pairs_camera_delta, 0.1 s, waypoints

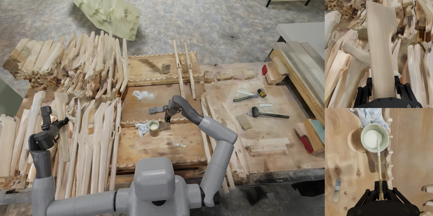R 24 77 1196, -21 38 90, -5 -92 38, 6. L -613 73 1046, -21 -33 92, 96 -25 13, 45. Camera 1206, 0 -56 -83

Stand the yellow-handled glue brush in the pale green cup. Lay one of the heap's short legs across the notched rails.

R: position x=-33 y=+11 z=+25 rotation rx=+5.2 ry=+7.7 rz=-17.3 grip=-6 | L: position x=+89 y=+11 z=+13 rotation rx=-0.1 ry=+9.9 rz=+1.7 grip=-45
